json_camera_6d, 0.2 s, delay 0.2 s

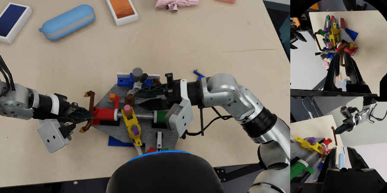R -9 7 524, -95 12 28, -28 -69 -66, 28. L -138 48 567, 62 24 74, -75 45 48, 10. Camera 696, 0 -46 -89
{"right": {"position": [-0.009, 0.007, 0.524], "rotation": [-0.116, 0.711, -0.694, -0.279, -0.694, -0.664], "gripper": 0.028}, "left": {"position": [-0.138, 0.048, 0.567], "rotation": [0.222, 0.859, -0.461, -0.748, 0.453, 0.484], "gripper": 0.010}}

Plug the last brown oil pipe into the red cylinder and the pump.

{"right": {"position": [-0.009, 0.007, 0.524], "rotation": [-0.116, 0.709, -0.695, -0.278, -0.695, -0.663], "gripper": 0.028}, "left": {"position": [-0.092, 0.039, 0.535], "rotation": [0.186, 0.822, -0.538, -0.591, 0.531, 0.607], "gripper": 0.000}}
